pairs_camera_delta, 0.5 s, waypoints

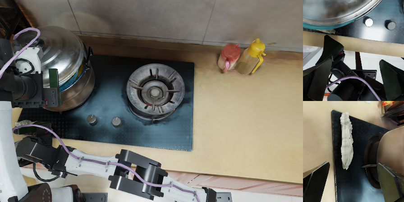R -422 124 814, -76 -29 59, 16 -95 -26, 87. L -314 -1 648, 0 -4 100, 100 -3 -1, 87. Camera 895, 0 -44 -90

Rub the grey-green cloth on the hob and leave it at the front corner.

R: position x=+10 y=-1 z=+1 rotation rx=-1.1 ry=+1.3 rz=+0.4 grip=+1 | L: position x=+0 y=+0 z=+0
